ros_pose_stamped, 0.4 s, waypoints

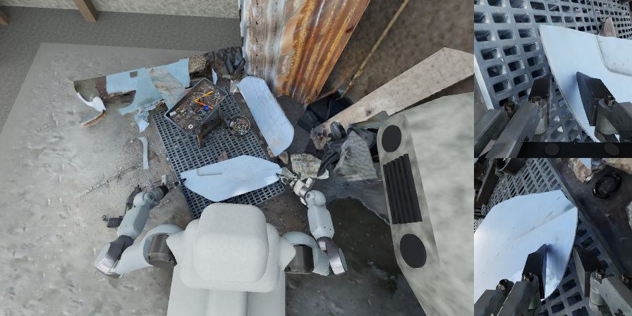R 443 -270 82, 59 58 -56, 9 -73 -67, 27. L 377 328 77, 58 -53 -62, 10 -71 70, 25. Camera 22 -4 1501, 34 0 -94, 5 -100 2
right_pose: {position: {x: 0.4435, y: -0.2697, z: 0.0818}, orientation: {x: -0.879, y: 0.072, z: -0.307, w: 0.358}}
right_gripper: {position: 0.0273}
left_pose: {position: {x: 0.3769, y: 0.3276, z: 0.0775}, orientation: {x: 0.886, y: 0.160, z: 0.265, w: 0.346}}
left_gripper: {position: 0.0247}

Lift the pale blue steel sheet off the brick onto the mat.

right_pose: {position: {x: 0.3465, y: -0.2804, z: 0.0817}, orientation: {x: -0.866, y: 0.029, z: -0.322, w: 0.382}}
right_gripper: {position: 0.0000}
left_pose: {position: {x: 0.2342, y: 0.3082, z: 0.0815}, orientation: {x: 0.873, y: 0.176, z: 0.306, w: 0.336}}
left_gripper: {position: 0.0000}
